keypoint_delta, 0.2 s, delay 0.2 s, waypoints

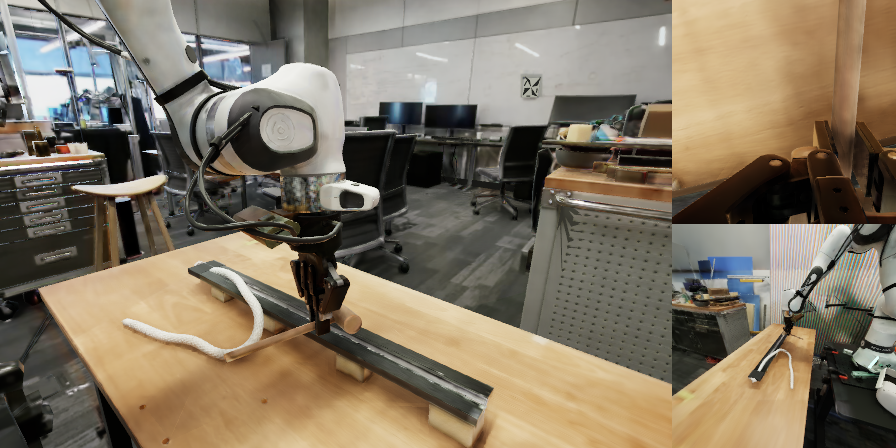R -24 297 453, 4 99 -12, -52 12 85, 11. Camera 410, 0 31 95, 100 0 0

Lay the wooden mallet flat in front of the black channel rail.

R493513433509500518513498493
